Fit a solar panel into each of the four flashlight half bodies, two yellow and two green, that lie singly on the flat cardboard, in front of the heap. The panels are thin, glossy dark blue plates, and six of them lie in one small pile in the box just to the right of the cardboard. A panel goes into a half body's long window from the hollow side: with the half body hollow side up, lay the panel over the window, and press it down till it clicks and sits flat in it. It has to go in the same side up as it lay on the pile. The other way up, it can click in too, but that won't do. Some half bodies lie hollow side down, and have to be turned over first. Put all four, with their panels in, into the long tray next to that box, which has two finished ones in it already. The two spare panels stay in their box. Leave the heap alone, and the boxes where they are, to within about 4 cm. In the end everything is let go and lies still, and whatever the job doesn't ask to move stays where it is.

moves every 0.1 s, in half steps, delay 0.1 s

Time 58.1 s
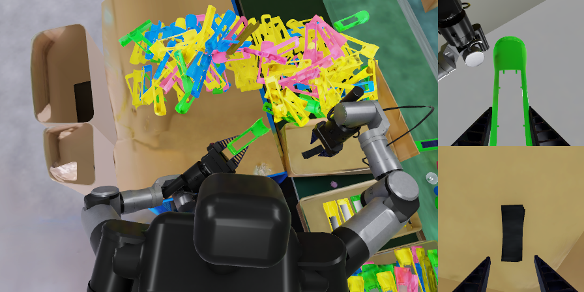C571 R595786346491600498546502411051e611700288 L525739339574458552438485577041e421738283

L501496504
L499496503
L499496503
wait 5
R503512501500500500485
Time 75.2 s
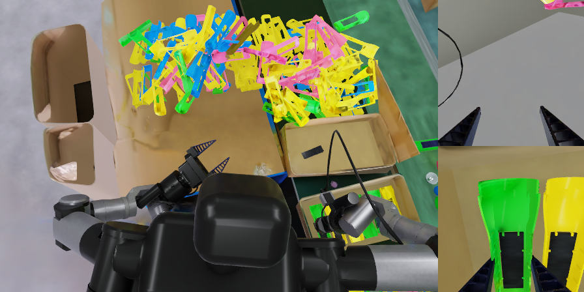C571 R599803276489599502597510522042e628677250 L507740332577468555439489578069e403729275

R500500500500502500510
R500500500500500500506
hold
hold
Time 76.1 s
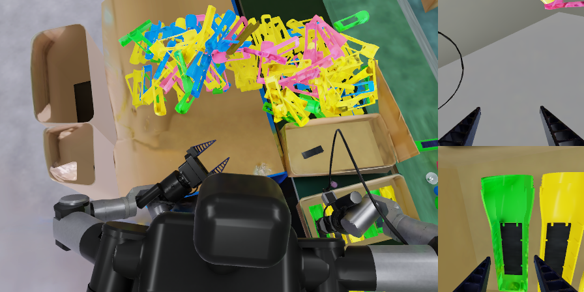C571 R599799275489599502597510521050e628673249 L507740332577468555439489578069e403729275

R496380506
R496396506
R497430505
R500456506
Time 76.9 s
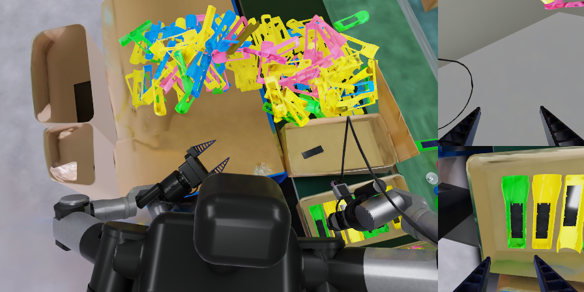C571 R599770276489599502597510522050e617642247 L507740332577468555439489578069e403729275

hold
hold
hold
hold
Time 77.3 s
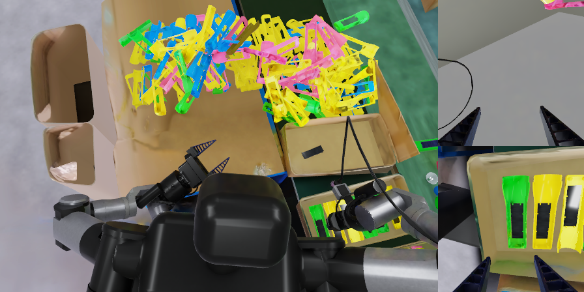C571 R599770276489599502597510522050e617642247 L507740332577468555439489578069e403729275

hold
hold
hold
hold
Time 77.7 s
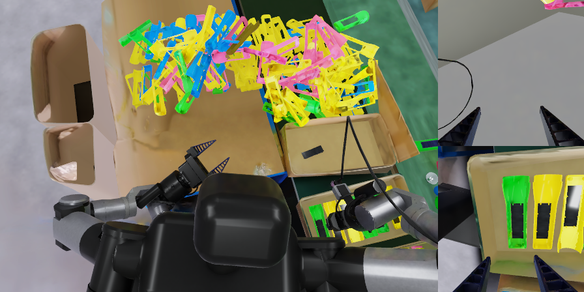C571 R599770276489599502597510522050e617642247 L507740332577468555439489578069e403729275

hold
hold
hold
hold
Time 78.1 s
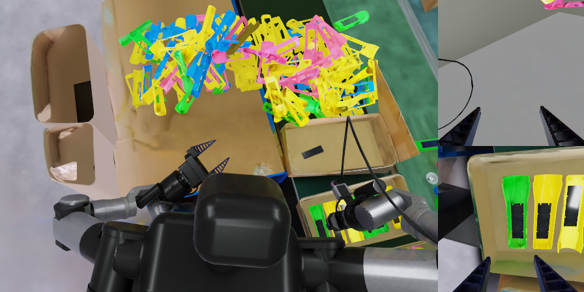C571 R599770276489599502597510522050e617642247 L507740332577468555439489578069e403729275

done
